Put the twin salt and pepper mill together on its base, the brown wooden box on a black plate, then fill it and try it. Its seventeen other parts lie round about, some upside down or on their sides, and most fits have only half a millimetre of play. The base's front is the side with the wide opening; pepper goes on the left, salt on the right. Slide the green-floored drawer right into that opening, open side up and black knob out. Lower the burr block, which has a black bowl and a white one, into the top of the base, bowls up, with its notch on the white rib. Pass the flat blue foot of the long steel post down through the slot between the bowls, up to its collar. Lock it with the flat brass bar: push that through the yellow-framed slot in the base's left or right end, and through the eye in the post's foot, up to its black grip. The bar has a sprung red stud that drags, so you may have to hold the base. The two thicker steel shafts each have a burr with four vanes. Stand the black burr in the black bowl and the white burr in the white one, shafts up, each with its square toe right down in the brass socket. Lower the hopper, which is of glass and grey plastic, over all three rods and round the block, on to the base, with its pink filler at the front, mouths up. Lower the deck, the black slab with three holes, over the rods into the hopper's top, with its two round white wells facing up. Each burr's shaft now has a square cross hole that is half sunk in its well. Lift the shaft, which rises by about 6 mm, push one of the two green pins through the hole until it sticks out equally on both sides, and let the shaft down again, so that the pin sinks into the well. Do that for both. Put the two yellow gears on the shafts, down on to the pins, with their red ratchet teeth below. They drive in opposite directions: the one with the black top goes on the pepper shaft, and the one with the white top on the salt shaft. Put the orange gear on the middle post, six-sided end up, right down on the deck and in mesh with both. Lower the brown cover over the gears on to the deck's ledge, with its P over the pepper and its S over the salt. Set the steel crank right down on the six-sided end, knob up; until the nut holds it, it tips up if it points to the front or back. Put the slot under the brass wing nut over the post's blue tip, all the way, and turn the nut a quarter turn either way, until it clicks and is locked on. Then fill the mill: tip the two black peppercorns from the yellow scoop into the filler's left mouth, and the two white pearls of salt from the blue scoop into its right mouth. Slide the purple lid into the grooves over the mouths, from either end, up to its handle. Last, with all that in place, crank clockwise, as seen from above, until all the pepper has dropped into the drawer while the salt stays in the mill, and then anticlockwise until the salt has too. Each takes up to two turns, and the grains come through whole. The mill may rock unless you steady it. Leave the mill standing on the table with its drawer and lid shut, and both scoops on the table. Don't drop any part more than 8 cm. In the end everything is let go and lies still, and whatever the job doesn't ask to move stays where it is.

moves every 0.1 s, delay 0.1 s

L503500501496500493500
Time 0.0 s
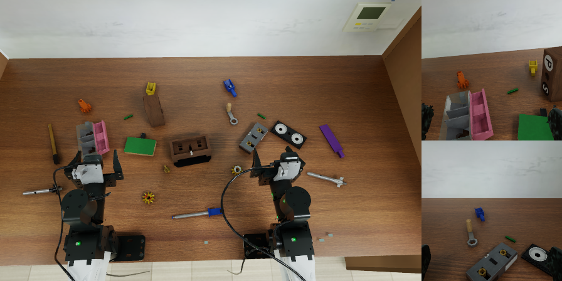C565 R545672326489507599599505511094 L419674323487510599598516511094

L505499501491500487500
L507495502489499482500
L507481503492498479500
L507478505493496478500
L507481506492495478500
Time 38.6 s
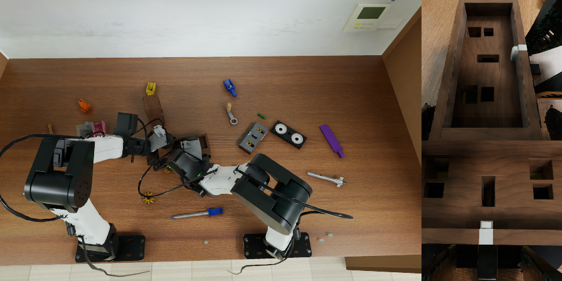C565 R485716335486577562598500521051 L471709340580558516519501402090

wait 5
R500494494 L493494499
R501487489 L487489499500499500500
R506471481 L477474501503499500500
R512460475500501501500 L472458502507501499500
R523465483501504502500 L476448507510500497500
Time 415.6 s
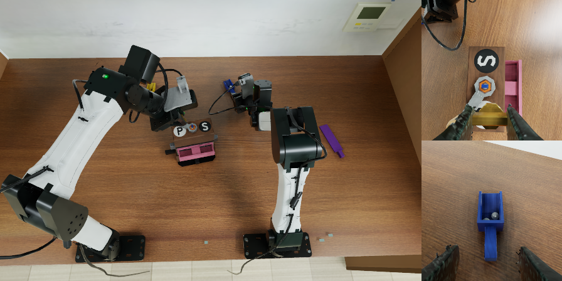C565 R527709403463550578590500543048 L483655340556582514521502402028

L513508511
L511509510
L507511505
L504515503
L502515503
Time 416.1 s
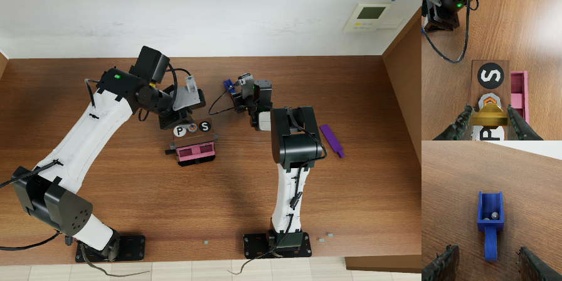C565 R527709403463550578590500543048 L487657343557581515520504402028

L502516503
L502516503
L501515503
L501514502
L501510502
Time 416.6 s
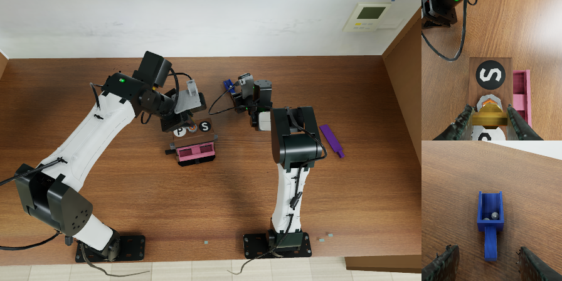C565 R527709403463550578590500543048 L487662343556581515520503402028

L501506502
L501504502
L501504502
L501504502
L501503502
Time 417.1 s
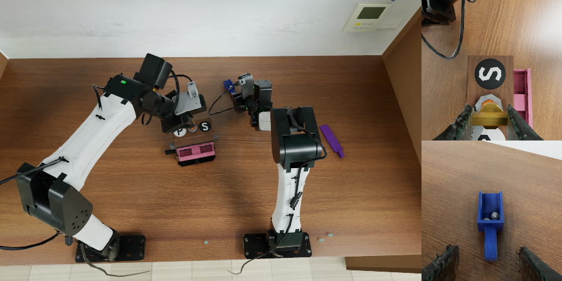C565 R527709403463550578590500543048 L487663343556581514520503402028

L501502501
L501502501
L501502501
hold
hold
hold
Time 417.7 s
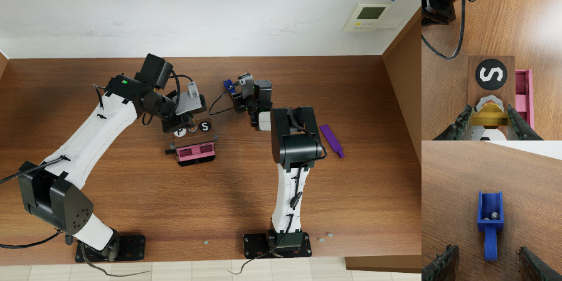C565 R527709403463550578590500543048 L487664343556581514520503402028

hold
L500502500
L500505501499501500490
L500508501498501501490
L500509501497501501490
L500508501
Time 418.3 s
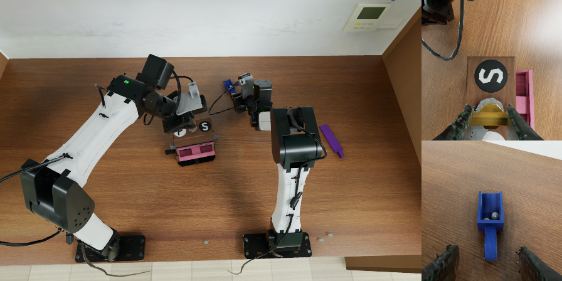C565 R527709403463550578590500543048 L488666344557582513520501402028

L500507501498500501490
L500507500
L500507500
L500506500
L499504500
hold
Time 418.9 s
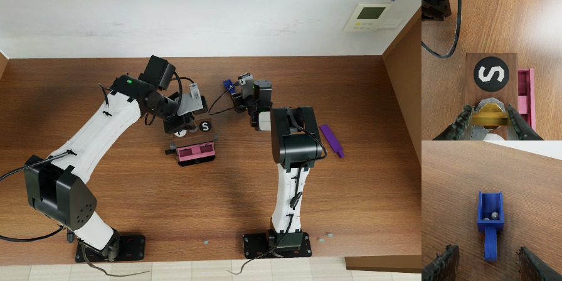C565 R527709403463550578590500543048 L488668344556582511520500402028

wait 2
L500501500500498501490
L500501499500496501490
L499501500500492501490
L499500500500490501490
L499500499500488501490
L499501499499486501490
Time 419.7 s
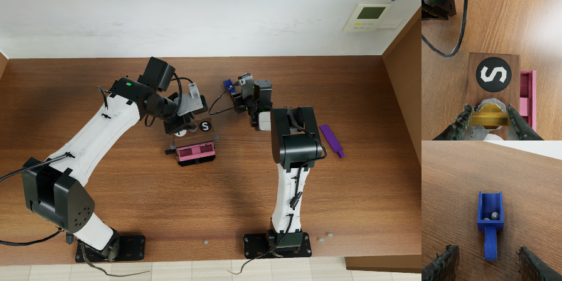C565 R527709403463550578590500543048 L488668344556582515525501403028

L499500499499484501490
L499500499498482501490
L499500499498481501490
L499500500498479501490
L499500500498478500490
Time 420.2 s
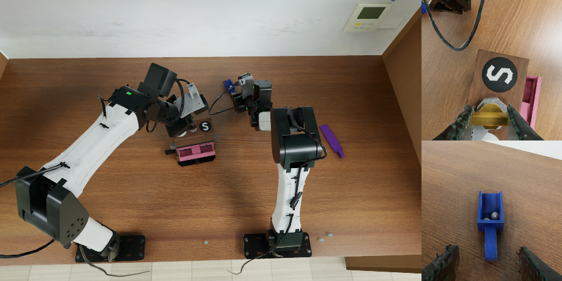C565 R527709403463550578590500543048 L488668344552582525541501409028

L499500500498477500490
L498500500498476500490
L498500500498476500490
L498500500499475500490
L497500500499476500490
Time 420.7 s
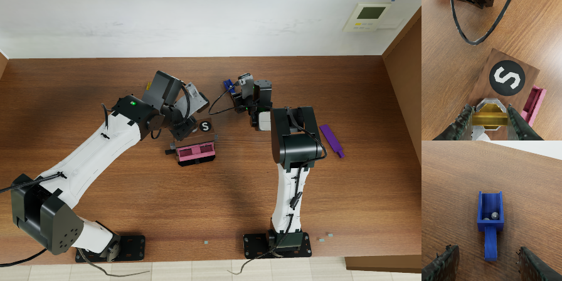C565 R527709403463550578590500543048 L488668344544582536562501422028

L497499500500476500490
L497499500500477500490
L497499500500476500490
L497499500500477500490
L497499500500477500490
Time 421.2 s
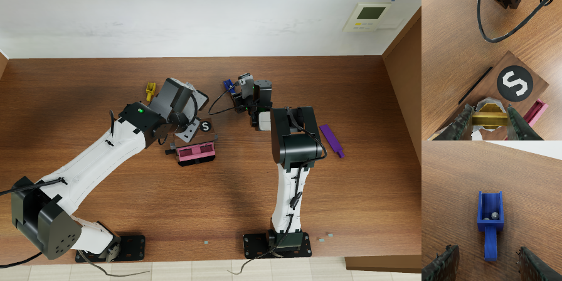C565 R527709403463550578590500543048 L488668345533583546581500441028

L497499500500477500490
L497498501500477500490
L497498501500476500490
L497498501500476501490
L497498501501476501490
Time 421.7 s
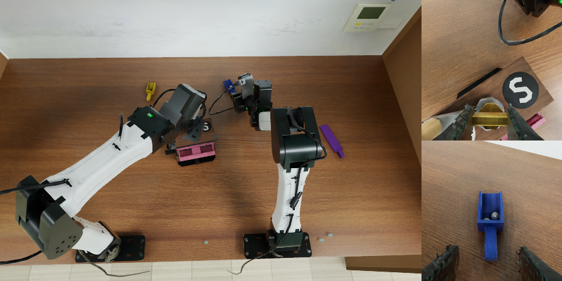C565 R527709403463550578590500543048 L488668345521582553593499464028

L497498501501477500490
L497498501501477500490
L497498501500477500490
L498498501501477500490
L498497501501477500490
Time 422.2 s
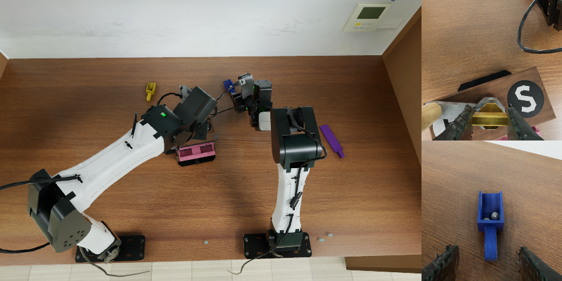C565 R527709403463550578590500543048 L487668345507583556599499489028

L498497501502477500490
L499497501502478500490
L498497501502478500490
L499497501502484499490
L500497501503490499490
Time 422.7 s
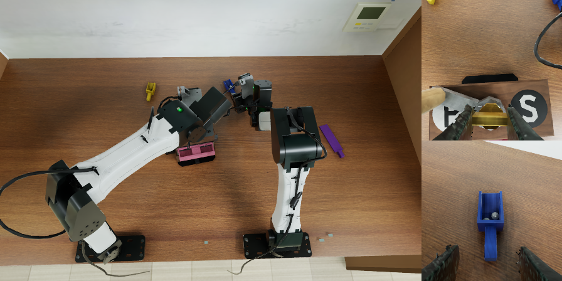C565 R527709403463550578590500543048 L487668345492583555599500514028

L500497501502494500490
L499498500502497502490
L500498501502498502490
L499498500501498502490
L499498500
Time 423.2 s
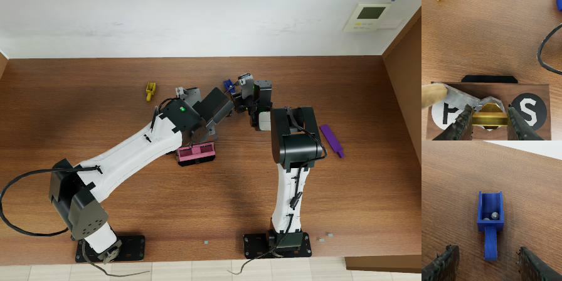C565 R527709403463550578590500543048 L487668345490583555598498521028

L500498501
L500498501
L500498501
L500498501
L500498501
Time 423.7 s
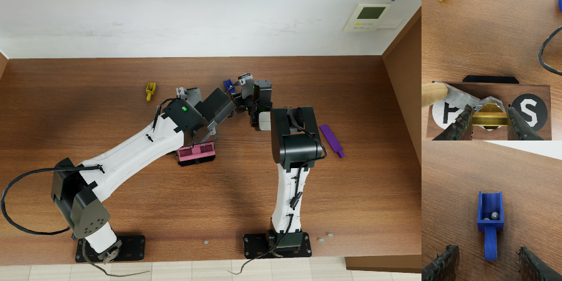C565 R527709403463550578590500543048 L487668345488583555598499522028

L500498500
L500498500501500500527
L500498500501501500527
L500498500501500500523
L499498501
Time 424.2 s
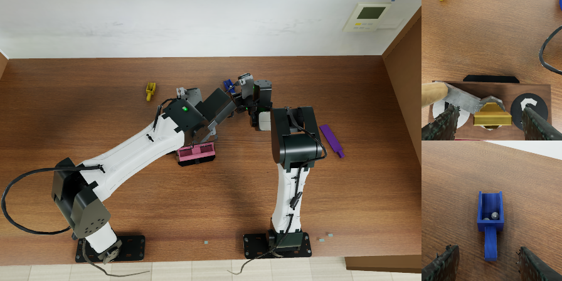C565 R527709403463550578590500543048 L487668344488583555598500522053

L499498501
L499498501
L499498501
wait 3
R499505504500499500500 L501493497
R498509508500498500500 L502488494
R497511509 L503480490
R497511506 L505474491
R497508504 L504474492501499497500
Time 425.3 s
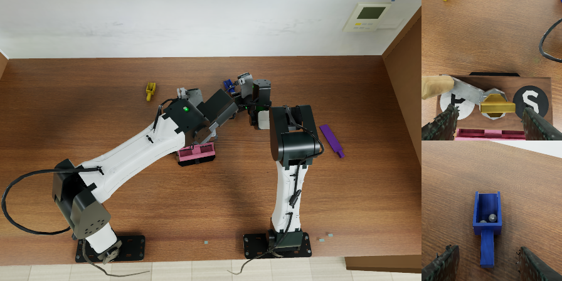C565 R526712405463551578590500543048 L487665342486583554598502521054

R496505504 L504477494501499497500
R496504504 L503481495501499497500
R496503504 L503486495
R497503503 L502490496
R497504503 L502493498
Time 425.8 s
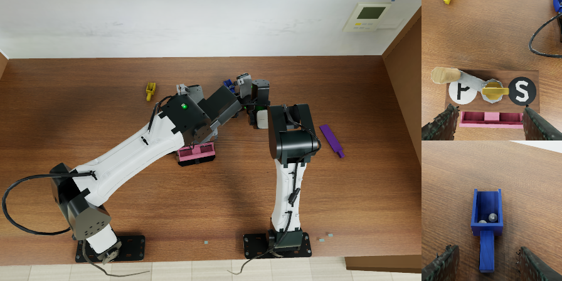C565 R526714406462551577590501543048 L487659340487583554598501521054

R496506505 L502494499
R495507506 L501495500
R496507506 L501495499
R497504504 L501495500
R498501503 L501497500
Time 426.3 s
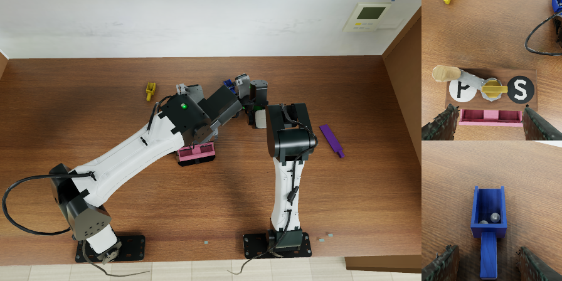C565 R525716407462552577590501544048 L488658339488583555598500521054

R499499503
R499499503
R499499503
hold
hold
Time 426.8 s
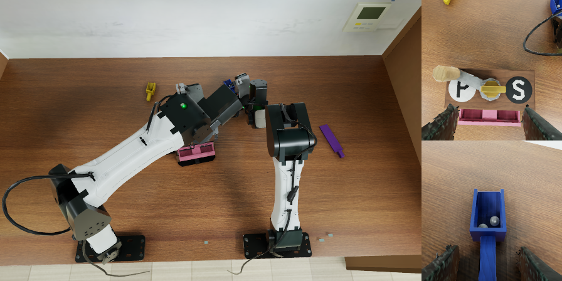C565 R525716408462551577590500544048 L488657339488583555598499522054

hold
hold
hold
hold
R500500500500500500460
R500500500500500500460
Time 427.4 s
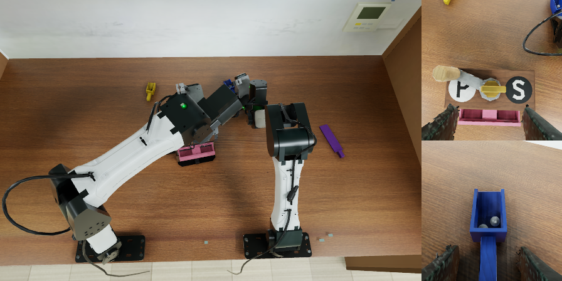C565 R524716408462551577590500544037 L488657339488583555598499522054

R500500500500500500474
R500500500500500500489
R500500500500500500490
R500500500501500500490
hold
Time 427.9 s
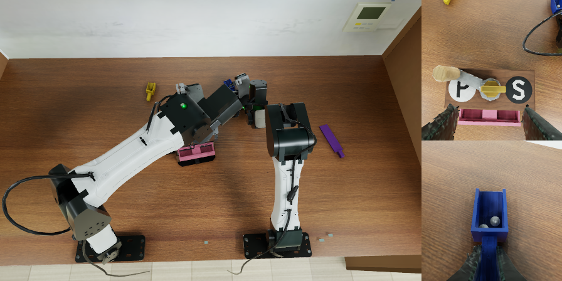C565 R524716408462550577590500544011 L488657339488583555598499522054

hold
R500502498
R500502498
R500502498
R500502498
R500502498
R500502498
R501503498
R501503498
R501502498
R501503498
R501503498
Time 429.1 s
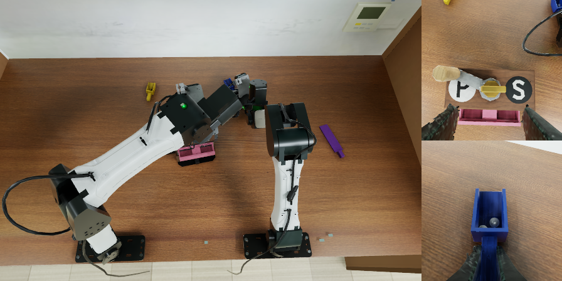C565 R524715408462549578590500544011 L488657339488583555598499522054

R501502499
hold
hold
hold
hold
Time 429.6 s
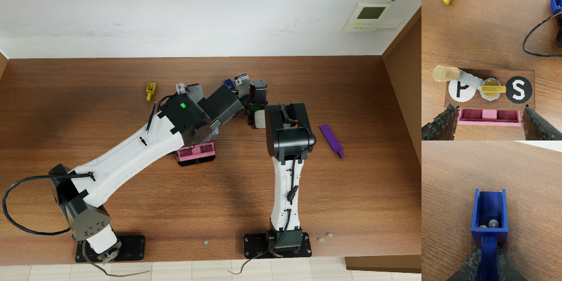C565 R524716408462550578590500544011 L488657339488583555598499522054

hold
hold
hold
hold
hold
